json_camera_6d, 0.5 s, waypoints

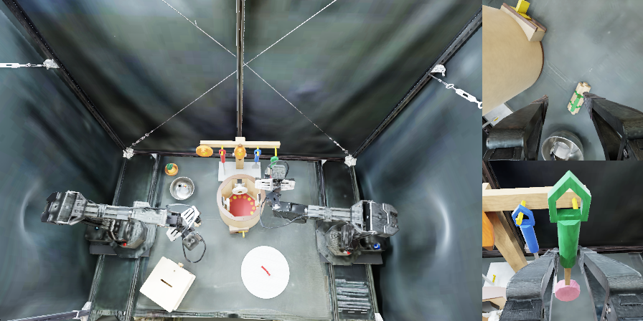R 130 27 1068, 2 -69 73, 100 3 0, 18. L -182 264 1059, 38 35 86, -71 71 2, 38. Camera 1252, 1 -44 -90
{"right": {"position": [0.130, 0.027, 1.068], "rotation": [0.023, -0.725, -0.688, 1.000, 0.028, 0.004], "gripper": 0.018}, "left": {"position": [-0.182, 0.264, 1.059], "rotation": [0.596, 0.615, -0.516, -0.708, 0.706, 0.022], "gripper": 0.038}}

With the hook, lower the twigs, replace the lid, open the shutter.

{"right": {"position": [0.146, 0.034, 1.137], "rotation": [-0.002, -0.727, -0.687, 1.000, 0.012, -0.015], "gripper": 0.000}, "left": {"position": [-0.163, 0.211, 1.056], "rotation": [0.800, 0.349, -0.489, -0.383, 0.923, 0.032], "gripper": 0.038}}
